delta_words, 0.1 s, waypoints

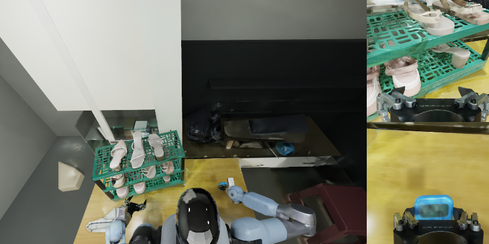R 328 1320 523, -5 87 50, 100 0 9, 72. L -310 1175 384, 17 61 77, 98 1 -22, 103. Camera 1394, 0 72 69, 100 0 0

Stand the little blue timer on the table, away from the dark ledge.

R left 30 down 10 near 50 tipaway 0 close 12
